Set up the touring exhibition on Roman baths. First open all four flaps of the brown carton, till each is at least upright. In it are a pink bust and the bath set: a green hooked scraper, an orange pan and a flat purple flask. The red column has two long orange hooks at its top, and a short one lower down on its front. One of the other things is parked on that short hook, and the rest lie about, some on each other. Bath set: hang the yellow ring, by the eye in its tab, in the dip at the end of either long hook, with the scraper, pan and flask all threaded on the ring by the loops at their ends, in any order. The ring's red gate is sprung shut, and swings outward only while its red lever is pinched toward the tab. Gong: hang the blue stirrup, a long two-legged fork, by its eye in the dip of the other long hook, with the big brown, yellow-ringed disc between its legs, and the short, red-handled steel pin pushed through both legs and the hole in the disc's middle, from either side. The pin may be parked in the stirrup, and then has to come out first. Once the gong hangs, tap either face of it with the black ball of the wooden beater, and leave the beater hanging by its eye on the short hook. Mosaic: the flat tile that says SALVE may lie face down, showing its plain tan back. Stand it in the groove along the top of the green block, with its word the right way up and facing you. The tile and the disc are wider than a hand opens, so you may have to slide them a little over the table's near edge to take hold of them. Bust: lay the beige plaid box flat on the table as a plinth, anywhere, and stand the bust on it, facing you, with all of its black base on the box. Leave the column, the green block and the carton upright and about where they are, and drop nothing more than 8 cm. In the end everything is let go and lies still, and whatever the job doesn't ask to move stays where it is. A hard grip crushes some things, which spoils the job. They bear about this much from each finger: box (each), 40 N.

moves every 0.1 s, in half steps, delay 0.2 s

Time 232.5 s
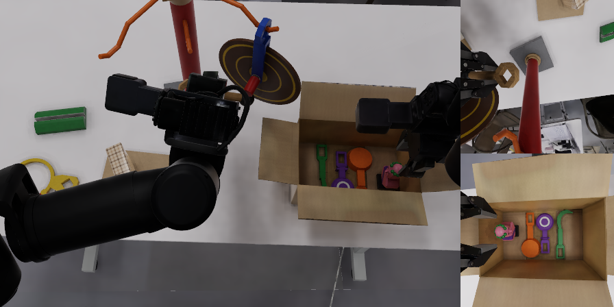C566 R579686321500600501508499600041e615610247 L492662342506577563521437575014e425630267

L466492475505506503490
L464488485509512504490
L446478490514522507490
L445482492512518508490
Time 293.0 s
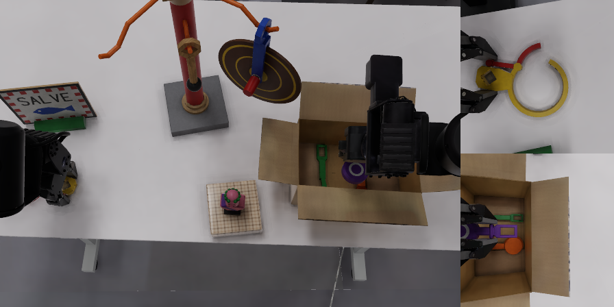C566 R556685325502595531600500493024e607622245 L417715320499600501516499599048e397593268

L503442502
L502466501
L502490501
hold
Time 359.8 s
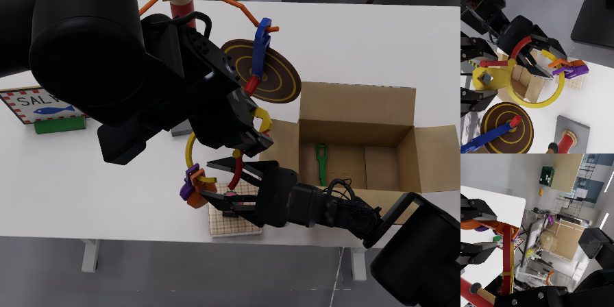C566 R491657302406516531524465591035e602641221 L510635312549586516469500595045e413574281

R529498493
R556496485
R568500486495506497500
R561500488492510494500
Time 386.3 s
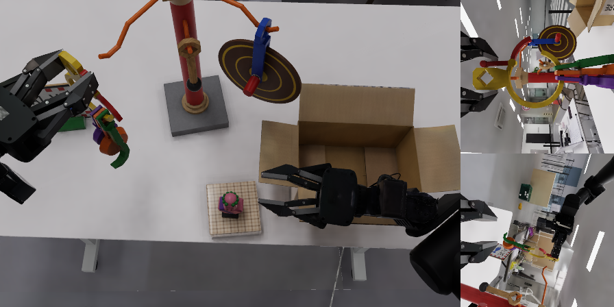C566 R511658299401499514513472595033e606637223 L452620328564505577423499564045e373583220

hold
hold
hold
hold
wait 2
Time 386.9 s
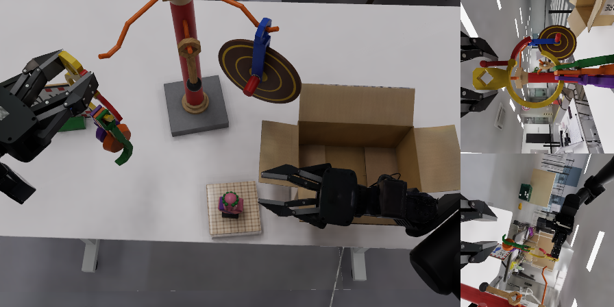C566 R511658299401499514513472595033e606637223 L452620328564505577423499564045e373583220

hold
hold
hold
hold
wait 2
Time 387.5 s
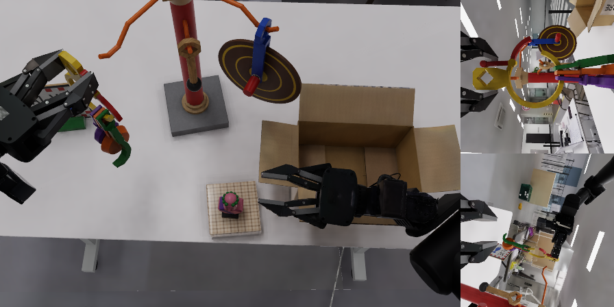C566 R511658299401499514513472595033e606637223 L452620328564505577423499564045e373583220

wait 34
L509512508501498498490
L516524518
L520530521
L517524521498498499490
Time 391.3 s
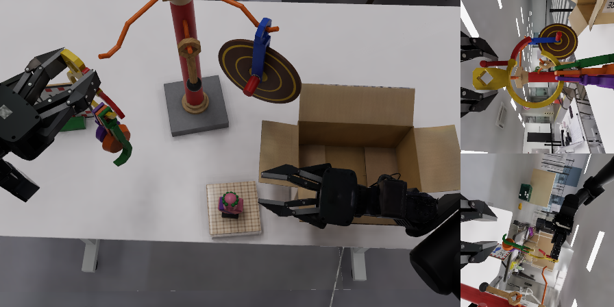C566 R511658299401499514513472595033e606637223 L454622330564504577423499564045e373585223

L515514520
L515508517
L512506518
L510506517
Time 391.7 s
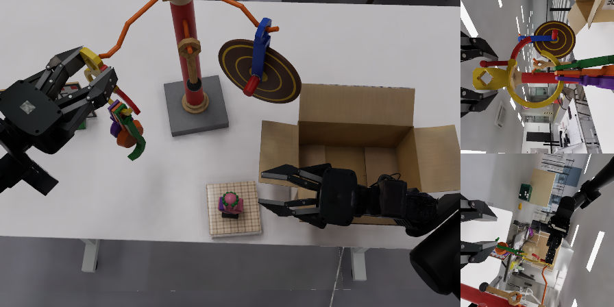C566 R511658299401499514513472595033e606637223 L457625333563504577423500563045e374587229

L509508516
L510508514
L510508514
L510508514
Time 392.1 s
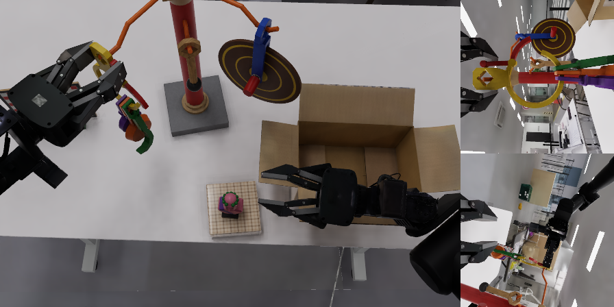C566 R511658299401499514513472595033e606637223 L459627336563504577423500563045e375589233

L506506509
L504504508
L505506511
L504504508
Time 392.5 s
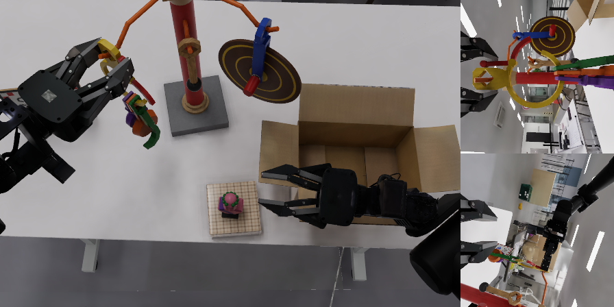C566 R511658299401499514513472595033e606637223 L461628339563504577423500563045e376590236

L502508504
L499514502
L499514502
L497508501
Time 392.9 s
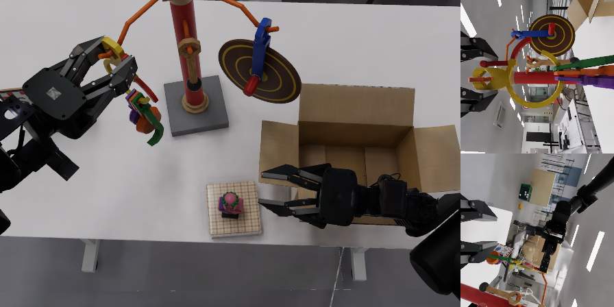C566 R511658299401499514513472595033e606637223 L462629340563504577423500563045e377591237

hold
hold
hold
hold
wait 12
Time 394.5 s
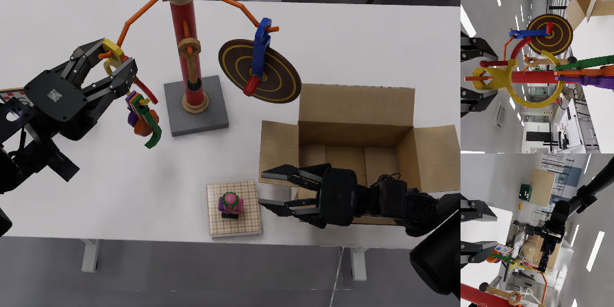C566 R511658299401499514513472595033e606637223 L462630340563504578422500563045e377591238

hold
hold
hold
hold
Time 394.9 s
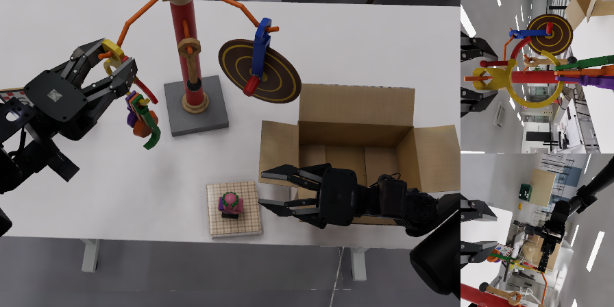C566 R511658299401499514513472595033e606637223 L462630340563504578422500563045e377591238

hold
hold
hold
hold
hold
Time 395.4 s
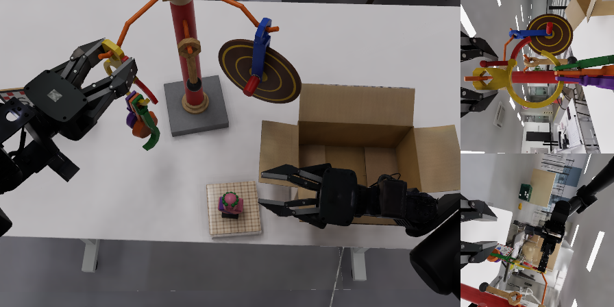C566 R511658299401499514513472595033e606637223 L462630340563504578422500563045e377591238

hold
hold
hold
hold
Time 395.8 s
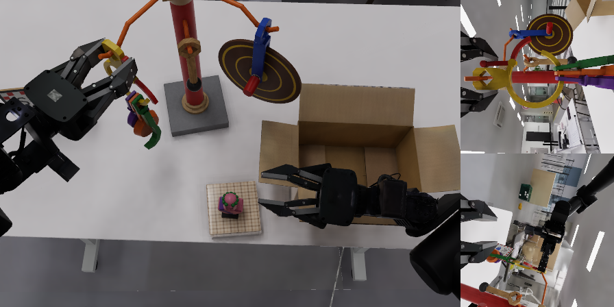C566 R511658299401499514513472595033e606637223 L462630340563504578422500563045e377591238

hold
hold
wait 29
L500500500500500500514
L500500500500500500512
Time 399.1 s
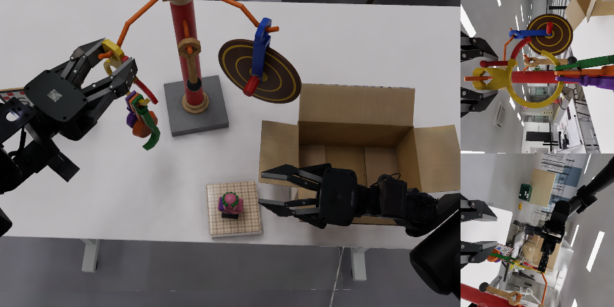C566 R511658299401499514513472595033e606637223 L462630340563504578422500563045e377591238

L500500500500500500510
L496500502
L496500502
L496500502
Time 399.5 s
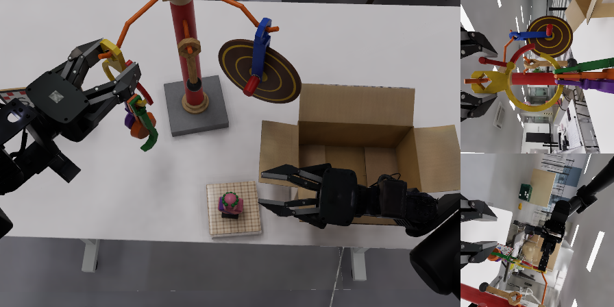C566 R511658299401499514513472595033e606637223 L463630339564504577423500564057e377591238

L496500502
L502502501500498500516
L507502500500498500516
L514502493500500500532
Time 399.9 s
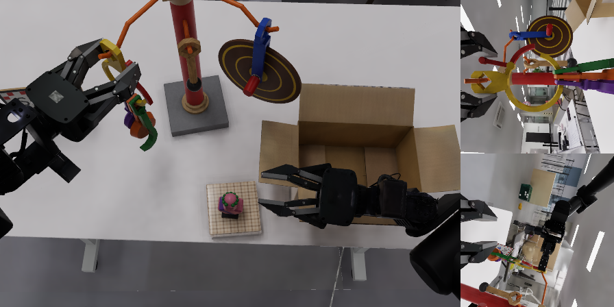C566 R511658299401499514513472595033e606637223 L462630340563504577422500563059e377591238

L517500490500502500524
L496498471500502500515
L475498451
L480502465
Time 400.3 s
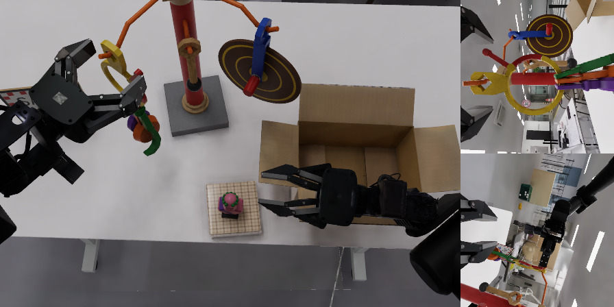C566 R511658299401499514513472595033e606637223 L463630338562503578422499562094e377591237

L485502468
L483498462
L477502463
L491500477
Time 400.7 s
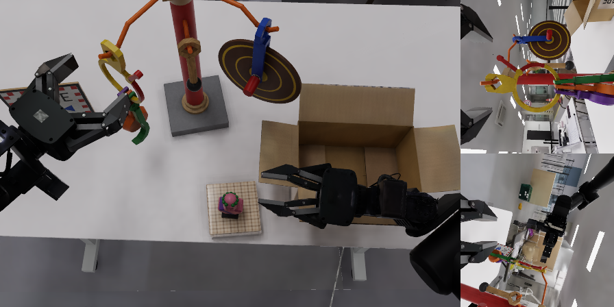C566 R511658299401499514513472595033e606637223 L458630332562504578422499562094e375589231

L496500481
L496498478
L493500478
L495500482
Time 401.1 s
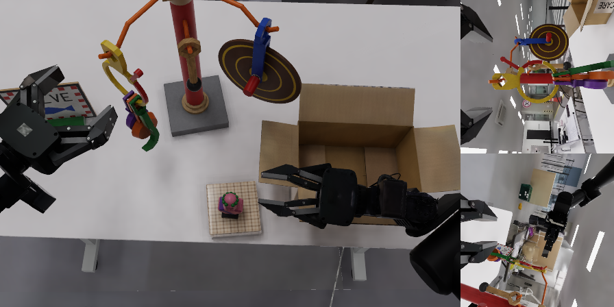C566 R511658299401499514513472595033e606637223 L454630327562504578422499562094e373587225

L497500483
L499500484
L499500484
L499500484
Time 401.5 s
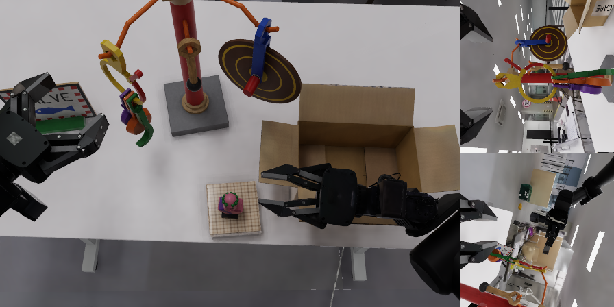C566 R511658299401499514513472595033e606637223 L452630324562504578422499562094e373585222

L501500488
L506500492
L509500494
L508500496
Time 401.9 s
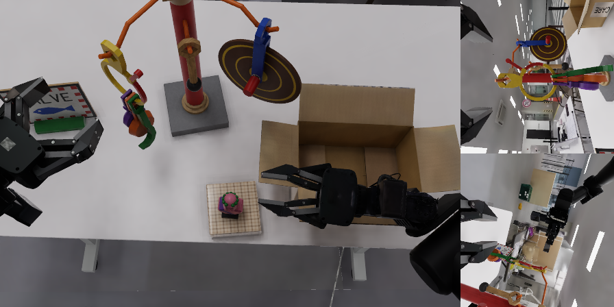C566 R511658299401499514513472595033e606637223 L450630323562504578422499562094e373585220

L508500496
L508500496
L505500496
hold
hold
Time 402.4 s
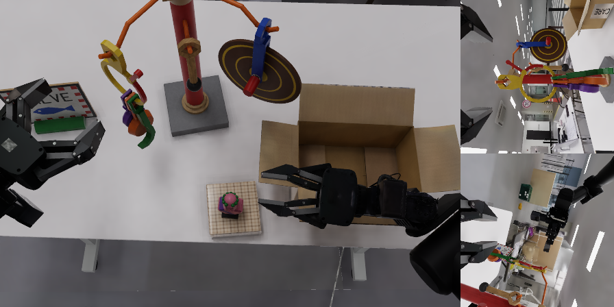C566 R511658299401499514513472595033e606637223 L451630322562504578422499563094e373585220

hold
hold
hold
hold
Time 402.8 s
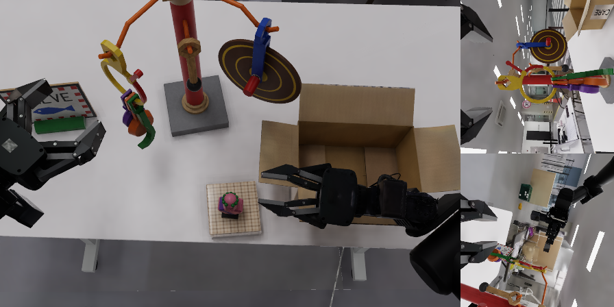C566 R511658299401499514513472595033e606637223 L451630322563504578422499563094e373585220

hold
hold
hold
hold
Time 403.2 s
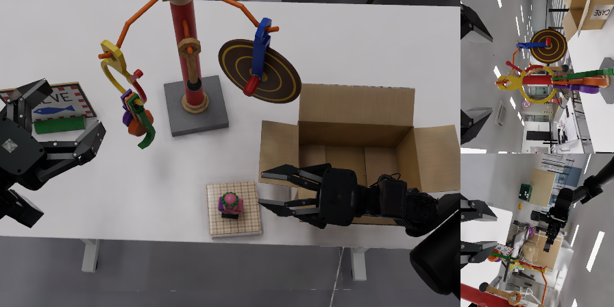C566 R511658299401499514513472595033e606637223 L451630322563504578422499563094e373585220

hold
hold
hold
hold
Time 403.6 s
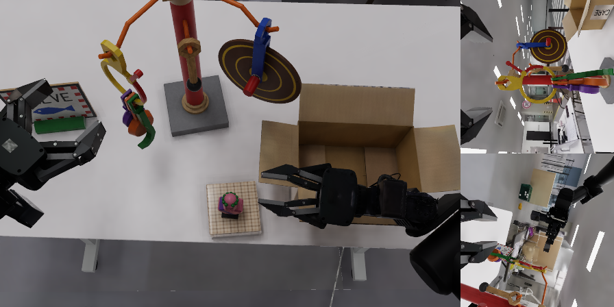C566 R511658299401499514513472595033e606637223 L451630322563504578422499563094e373585220

done
